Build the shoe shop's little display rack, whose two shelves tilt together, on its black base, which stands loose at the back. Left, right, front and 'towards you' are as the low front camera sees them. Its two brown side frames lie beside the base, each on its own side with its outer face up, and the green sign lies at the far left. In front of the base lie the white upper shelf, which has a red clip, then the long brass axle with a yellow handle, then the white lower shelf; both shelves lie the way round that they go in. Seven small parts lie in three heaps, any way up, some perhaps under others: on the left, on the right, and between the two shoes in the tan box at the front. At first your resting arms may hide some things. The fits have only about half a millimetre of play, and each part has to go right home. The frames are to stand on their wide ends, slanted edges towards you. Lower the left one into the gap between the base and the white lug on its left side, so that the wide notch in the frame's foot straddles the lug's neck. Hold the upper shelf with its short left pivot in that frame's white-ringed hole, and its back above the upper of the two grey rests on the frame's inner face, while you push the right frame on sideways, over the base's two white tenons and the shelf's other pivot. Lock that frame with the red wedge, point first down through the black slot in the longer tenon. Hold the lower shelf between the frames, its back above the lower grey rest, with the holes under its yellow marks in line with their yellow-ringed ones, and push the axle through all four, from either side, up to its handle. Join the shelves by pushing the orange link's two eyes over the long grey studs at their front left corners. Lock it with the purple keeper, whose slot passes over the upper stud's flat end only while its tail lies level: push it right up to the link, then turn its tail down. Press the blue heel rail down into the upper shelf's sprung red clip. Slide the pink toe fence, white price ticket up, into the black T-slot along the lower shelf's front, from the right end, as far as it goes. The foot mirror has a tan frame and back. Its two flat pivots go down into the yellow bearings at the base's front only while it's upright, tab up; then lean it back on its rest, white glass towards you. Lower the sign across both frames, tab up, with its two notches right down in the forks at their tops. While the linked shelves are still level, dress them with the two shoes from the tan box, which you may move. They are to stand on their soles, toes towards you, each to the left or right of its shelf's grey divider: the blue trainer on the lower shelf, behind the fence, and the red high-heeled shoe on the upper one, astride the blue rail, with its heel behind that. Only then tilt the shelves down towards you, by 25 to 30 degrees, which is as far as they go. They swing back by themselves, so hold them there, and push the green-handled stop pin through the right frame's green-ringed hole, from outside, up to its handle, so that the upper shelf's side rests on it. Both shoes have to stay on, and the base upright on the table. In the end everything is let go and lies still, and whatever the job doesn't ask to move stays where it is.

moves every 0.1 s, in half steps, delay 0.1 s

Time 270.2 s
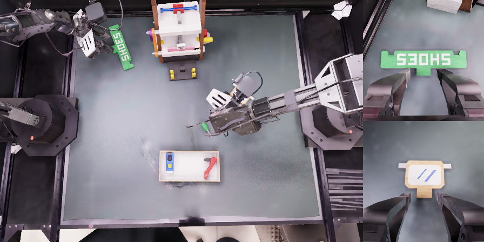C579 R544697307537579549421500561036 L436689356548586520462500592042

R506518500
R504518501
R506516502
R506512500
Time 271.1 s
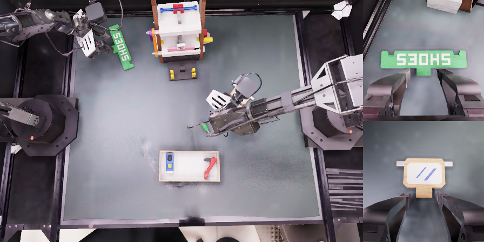C579 R544699307538579549421500561036 L436689356548586520462500592042

R503504499
hold
hold
R500502500498502499464
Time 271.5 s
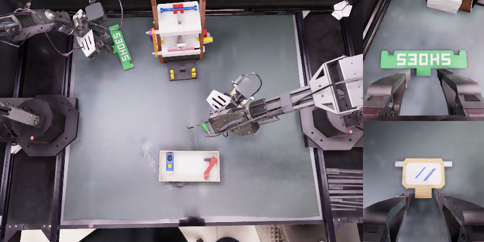C579 R545700307538579549421500562036 L436689356548586520462500592042

R501502498498500499464
R501502498498502499478
R501502498498502499478
R501502498498500499478
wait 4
R501490498
R501478498
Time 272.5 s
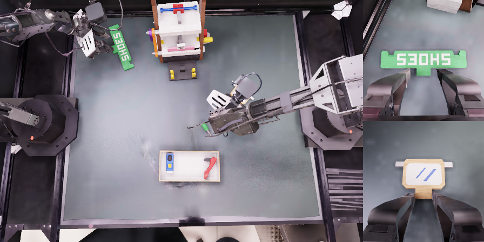C579 R545700307538578549421500562023 L436689356548586520462500592042

R496454501496494499490
R490430505496488499490
R475430511489466490490
R459442514480444483490
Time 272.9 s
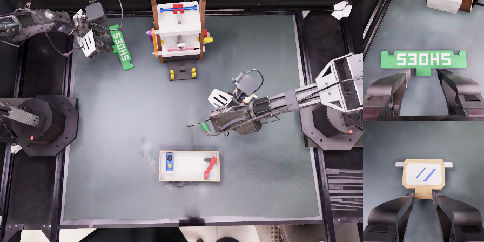C579 R546694307540578548418507557023 L436689356548586520462500592042

R449454519477428475490
R446460524476420471490
R441460524477418469490
R441462524479416468490
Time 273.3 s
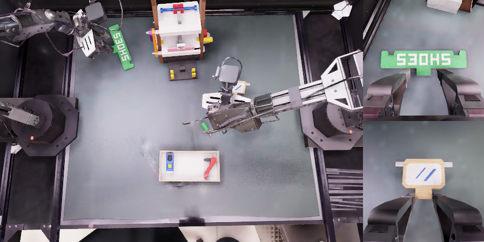C579 R541689310535578552407533513023 L436689356548586520462500592042

R442464523482416466490
R440464522482416465490
R440464522485416463490
R442468523487416462490
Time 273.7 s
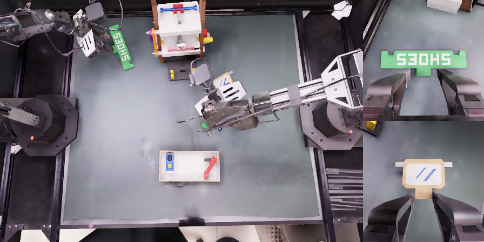C579 R534685313527578556427555460023 L436689356548586520462500592042

R441468524490418461490
R440468522493418459490
R442468523496418456490
R442466523496418456490
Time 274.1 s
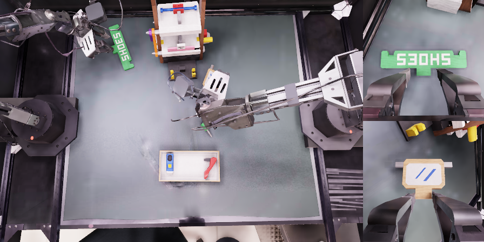C579 R527682317520576562477565428023 L436689356548586520462500592042

R440466522498420455490
R440466522500422456490
R444466521502426456490
R446466518503430459490
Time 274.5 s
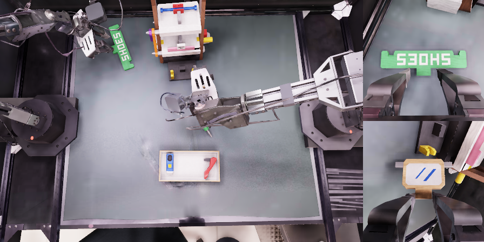C579 R520678321513572568537560429023 L436689356548586520462500592042

R447466518505434460490
R447466518505436460490
R449466519506436458490
R447466518508436458490
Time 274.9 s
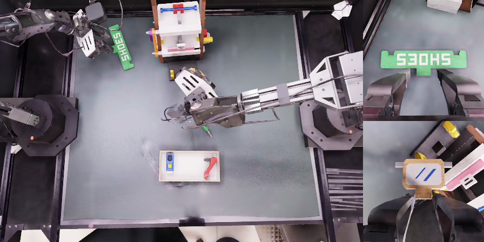C579 R513675324506569572579541455023 L436689356548586520462500592042

R448466516510438457490
R448464516511438455490
R454472518511446461490
R457480521511452468490
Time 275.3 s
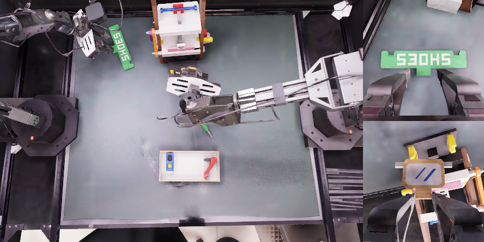C579 R506673327499565576599512491023 L436689356548586520462500592042

R464498524508470482490
R471512522504484493490
R478512520502492501490
R480506514501494503490
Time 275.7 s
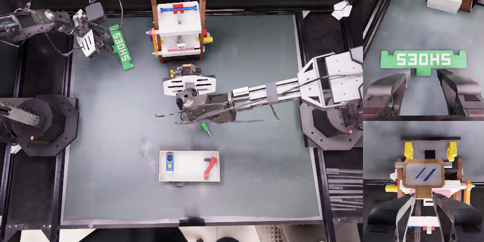C579 R502676331495563577600497508023 L436689356548586520462500592042

R484494509503496505490
R486486504503496505490
R487486502
R489486501
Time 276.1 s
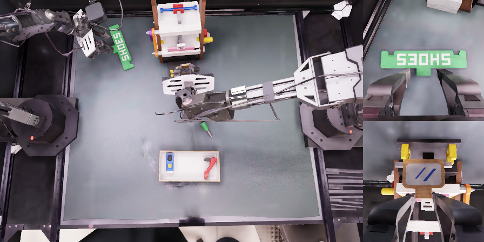C579 R501678332494563577600497509023 L436689356548586520462500592042

R489484501
R491484501
R491484501
R491486501
R494488500
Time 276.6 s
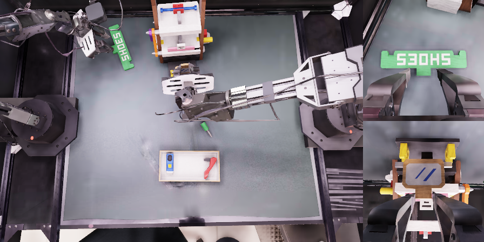C579 R501678332494563578599497510023 L436689356548586520462500592042

R496490501
R497490501
R498492499
R498492499
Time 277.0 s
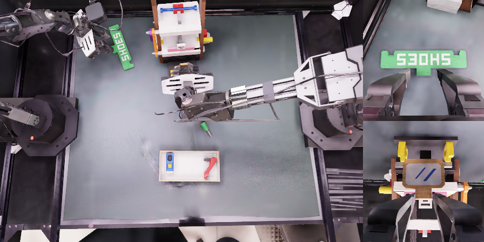C579 R500677332493563578599498510023 L436689356548586520462500592042

R498496499
hold
hold
hold
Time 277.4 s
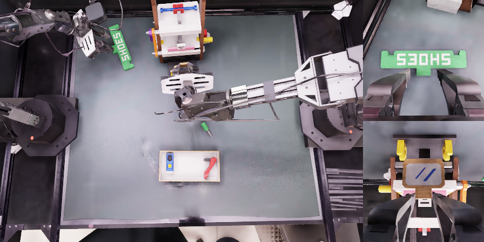C579 R500676332493563578599499510023 L436689356548586520462500592042

R502500501
R501504498
R501510498500502500490
R500514500
R503518499
R503524499
R503530499
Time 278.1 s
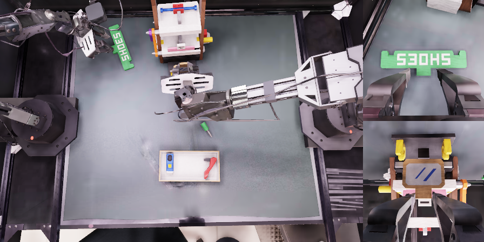C579 R500676332492562578600501510023 L436689356548586520462500592042

R504536499
R504538499
R507540498
R509540499
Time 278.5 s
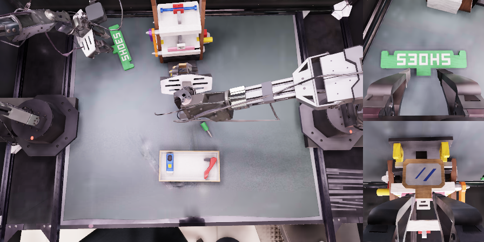C579 R499678332491562578600502510023 L436689356548586520462500592042

R509538497
R511538498
R513538498500500494490
R511536498500500494490
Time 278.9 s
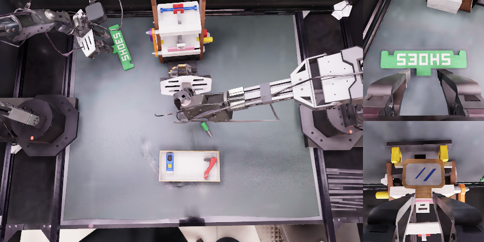C579 R499679332491562578600503510023 L436689356548586520462500592042

R513536500500500494490
R513536498501500492490
R511536499499500491490
R511536499498500493490
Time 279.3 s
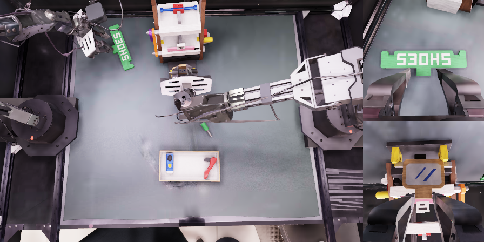C579 R499679332491561578599503510023 L436689356548586520462500592042

R511534498498500493490
R511534498498500493490
R511534498498500493490
R509534497498500493490
R509534497498500493490
R509534497498500493490
R511536498498500493490
R511536498498502493490
R511534499498502493490
R511530499496500492490
R509524499496500492490
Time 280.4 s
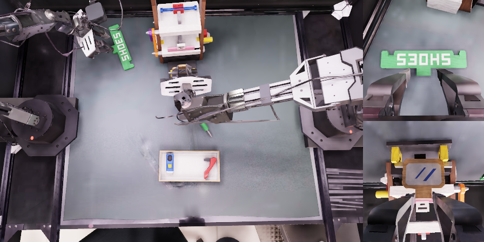C579 R499679332490561579599503510023 L436689356548586520462500592042

R505514497498502493490
R503504499498502493490
R501498498498502493490
R501490498
R503490499
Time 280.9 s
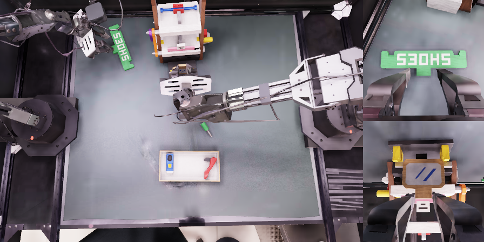C579 R499679332493562578600500509023 L436689356548586520462500592042

R506492500
R511496499
R513498500
R511502499
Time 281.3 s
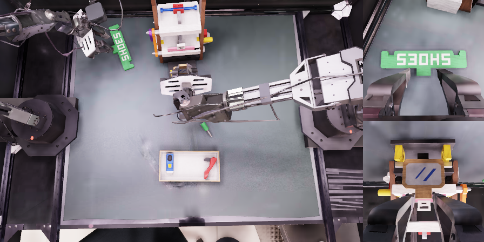C579 R500679332494562578600499509023 L436689356548586520462500592042

R508506501
R506508500
R506512500
R506514500
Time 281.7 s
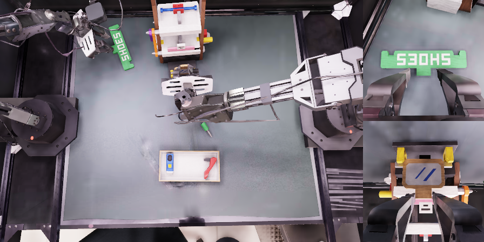C579 R500680332493562578600500509023 L436689356548586520462500592042

R506518500
R507522498
R507528498
R509528497
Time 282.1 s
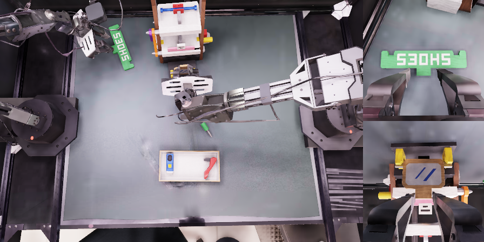C579 R500680332492561578600501509023 L436689356548586520462500592042

R509526497
R511524498
R509520497
R509518497
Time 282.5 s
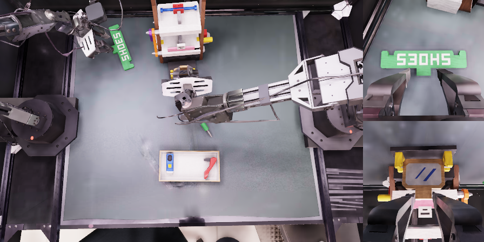C579 R500682332492561579600501509023 L436689356548586520462500592042

R509516497
R509516497
R508512496
R507510498
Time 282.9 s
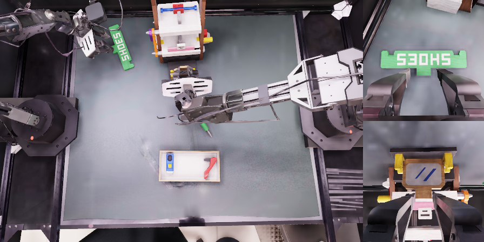C579 R500683332492561579600501510023 L436689356548586520462500592042

R507510498
R507508498
R507506498
R507506498
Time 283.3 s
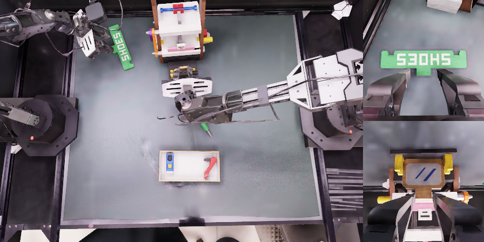C579 R500683332492561579600501510023 L436689356548586520462500592042

R505506497
R505506497
R506506500
R506506500
R504506499
R505506497
R505506497
R506504500
R506504500
R506506500
R504506499
R504506499
R500504500496500499490
R497502503492500497490
R497502509479500495490
R496502513465502497490
R495502515456502498490
R495504515453502497490
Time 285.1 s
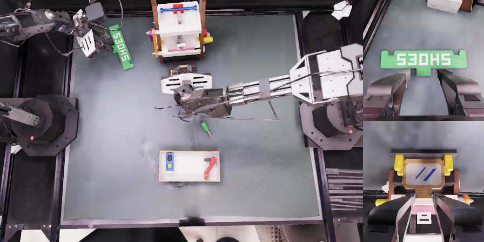C579 R500683333494570571599499511023 L436689356548586520462500592042

R496504518453502497490
R495506515454502497490
R495504509468502500490
R497504509470502501490
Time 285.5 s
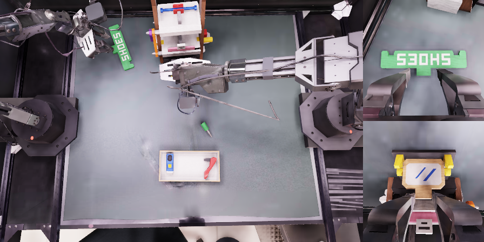C579 R499684336496586550599499511023 L436689356548586520462500592042

R496504511466502499490
R497504509471502499490
R496504507473502499490
R497504509473502497490
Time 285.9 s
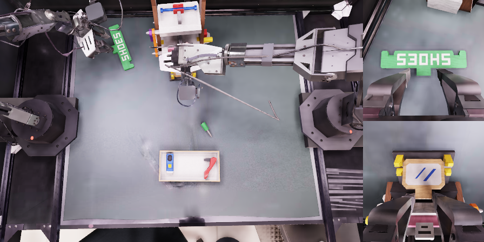C579 R499685338497594535599499511023 L436689356548586520462500592042

R497502508482502498490
R497500503492502499490
hold
hold
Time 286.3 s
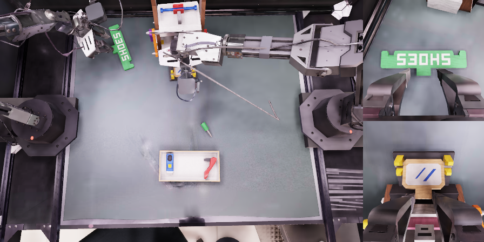C579 R499686339498596526599499511023 L436689356548586520462500592042

hold
L501508498
L501516498
L499530497
L497538495
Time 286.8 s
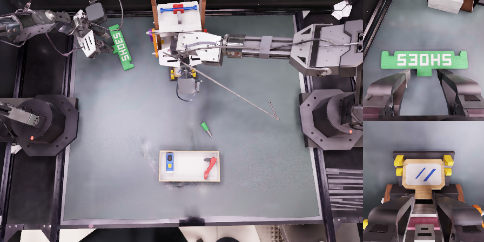C579 R499686339498596526599499511023 L436690357548585520462499592042

L498536493
L497528495
L497524495
L497524495
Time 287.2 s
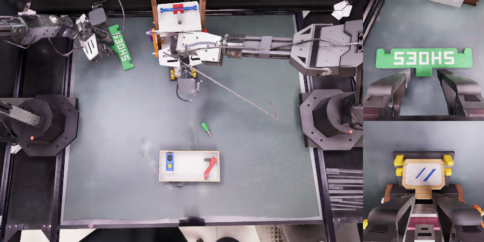C579 R499686339498596526599499511023 L436695357548585520462499593042

L496524494
L497524495
L496516494
L497514495
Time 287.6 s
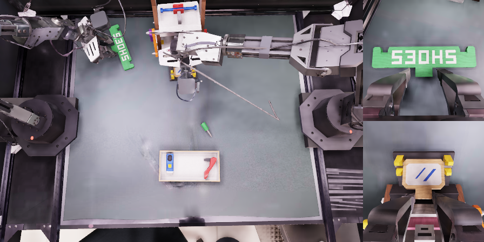C579 R499686339498596526599499511023 L436698357548585520462499593042

L496514494
L498512493
L496510492
L496508494
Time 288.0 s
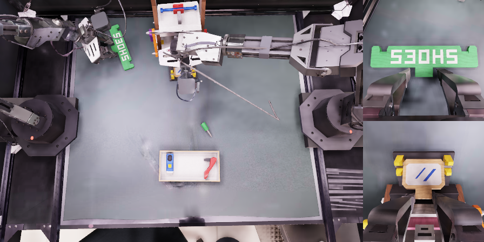C579 R499686339498596526599499511023 L436699357548585521462499592042

L496508492
L496508492
L496508492
L496508492
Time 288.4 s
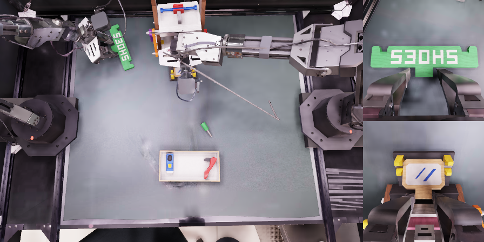C579 R499686339498596526599499511023 L436699357548585521461499592042

L497506495
L497506495
L496506494
L497506497
L499504497
L497504497
L497504497
L497504497
L497504497
L497504497
L497504497
L497504497
L497504497
L497504497498502499460
L497504497498502499460
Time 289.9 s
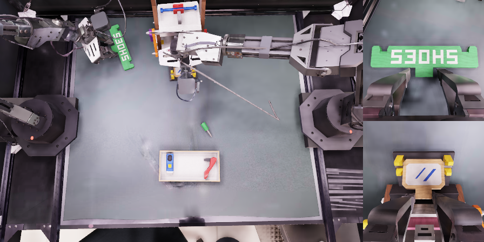C579 R499686339498596526599499511023 L437699357548585520461500592035

L496504501499500502471
L495502503499500502475
L495502503499500502475
L496502501500500500475
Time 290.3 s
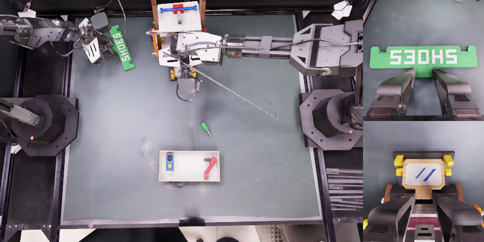C579 R499686339498596526599499511023 L437699356549585520462500593025

L496502501
L496502501
L496502501
L496502501
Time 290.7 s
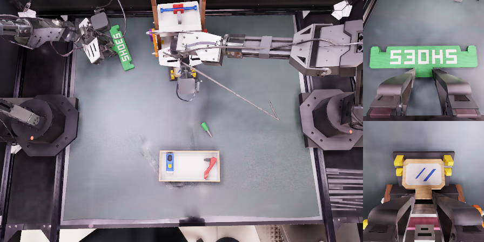C579 R499686339498596526599499511023 L437699356549585520463500593025

L496502501
L496502501
L496502501
L496502501
L496502501
L496502501
L496502501
L496502501
L496502501
L496502501
L496502501
L496502501
L496502501
L496502501
L496502501
L496502501
L496502501
L496502501
L496502501
L496502501
L496502501
R499500502500500500514 L496502501
R500500500500500500514 L496502501
R499498502500500500511 L496502501
R494490504 L496502501
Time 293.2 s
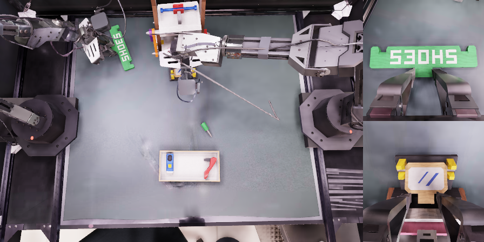C579 R500687338500597525599498510035 L437699356549585520462500593025

R492490506 L496490501
R492490504 L496480501
R492488504 L497452501501502504490
R494490504 L501426503504504506490
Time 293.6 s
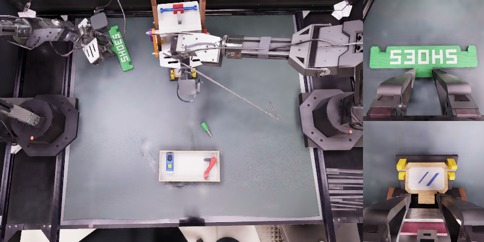C579 R500687339500597525599497510036 L436699355547586518462501593025

R494492504 L513398511514516513490
R493490502 L527384515522528522490
R496492501 L535376514527538532490
R497496501 L537370517531542538490
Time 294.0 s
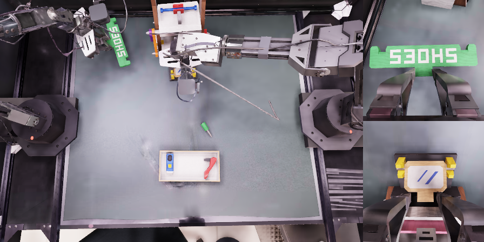C579 R500687339499597526599498511036 L437684355540590518470494595026

R497488497 L539368517533542539490
R499478497 L540368518532540536490
R504462489499504502500 L545362517533540539490
R511446480497508503500 L547358516533540539490
